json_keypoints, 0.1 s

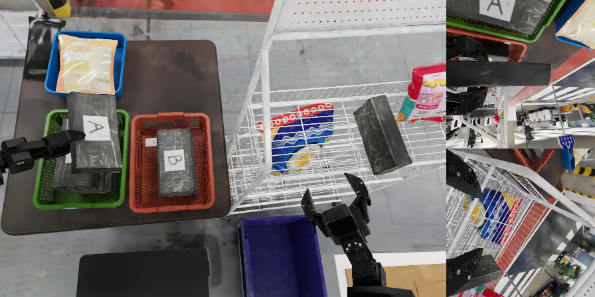R 318 -545 181, 85 -5 -52, 27 -82 51, 92. L 457 77 129, 43 -78 -46, 8 -48 88, 47. Camera 171 -218 867, 32 -10 -94, -5 -99 9
{"right": {"points": [215.6, -539.5, 243.9, 302.9, -499.4, 152.9, 332.9, -590.5, 209.9]}, "left": {"points": [405.3, 170.5, 184.4, 459.3, 61.1, 158.5, 454.0, 93.2, 99.5]}}

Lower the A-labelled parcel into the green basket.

{"right": {"points": [217.6, -568.4, 247.7, 304.5, -529.2, 156.1, 331.0, -623.6, 208.2]}, "left": {"points": [408.5, 182.8, 179.1, 458.3, 83.2, 132.8, 456.8, 95.1, 111.9]}}
